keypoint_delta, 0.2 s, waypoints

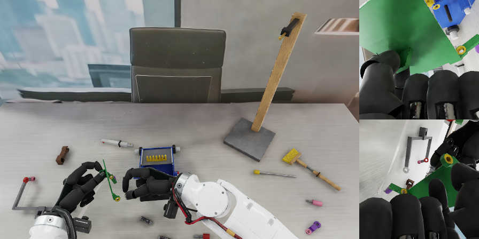R -145 563 267, -90 -5 -44, 40 -47 -79, 15, tips -13 -135 189, -5 -155 188, -19 -117 104, -8 -115 99, 5 -116 88. L -217 541 319, 78 -26 57, -41 47 78, 3, tips -8 151 192, -7 157 185, -13 122 113, 1 121 103, 13 122 90. Camera 695, 0 73 69, 100 0 0

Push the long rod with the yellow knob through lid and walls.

R509501505498502504501498497t500500500i500500500r500500500 L500499499502500498498504505t500500500
